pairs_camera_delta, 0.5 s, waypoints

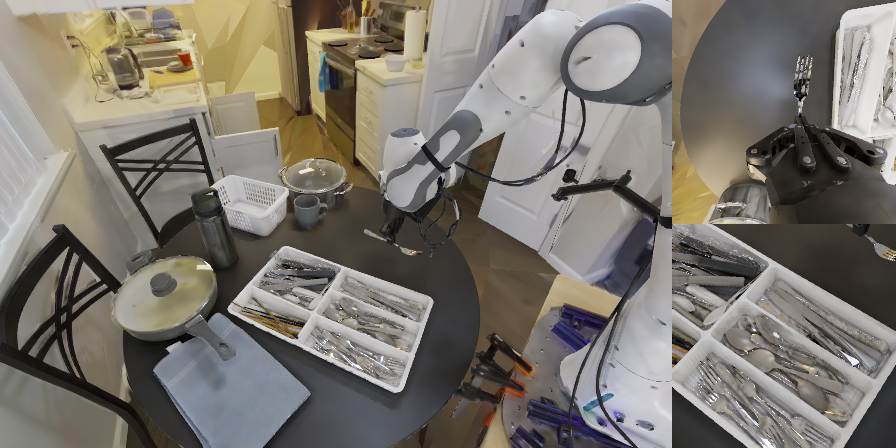R 167 48 993, 2 77 64, -58 53 -62, 5. Camera 793, -2 -77 -64

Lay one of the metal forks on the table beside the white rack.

position x=+22 y=+14 z=+107 rotation rx=-0.4 ry=+4.2 rz=+3.3 grip=-5
